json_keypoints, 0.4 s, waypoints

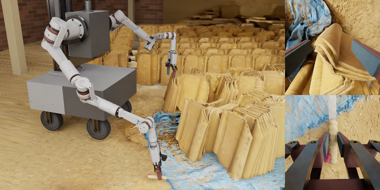R 643 -465 44, 18 3 -98, 21 -98 1, 19. L 462 407 330, -4 0 -100, -70 71 2, 78. Camera 990 -1674 955, -32 88 -34, 94 34 0
{"right": {"points": [621.2, -469.2, 162.3, 638.8, -446.2, 44.3, 647.1, -483.9, 44.5]}, "left": {"points": [466.3, 407.5, 450.4, 427.8, 441.9, 331.6, 496.2, 372.2, 329.4]}}

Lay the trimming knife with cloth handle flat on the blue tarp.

{"right": {"points": [621.6, -467.4, 155.0, 640.8, -454.1, 36.8, 645.2, -473.7, 37.1]}}
